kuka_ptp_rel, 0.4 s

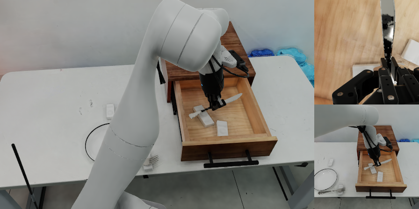R joints 67 106 266 87 205 -55 -54, 535 -29 98, 15 -14 -98, -73 -69 -1, 11. Camera -179 -82 863, 63 24 -74, 36 -93 0

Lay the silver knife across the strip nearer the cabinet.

PTP_REL {A1 -1.54, A2 -0.01, A3 0.41, A4 1.95, A5 0.64, A6 3.47, A7 -0.92}
GRIP(0.0)
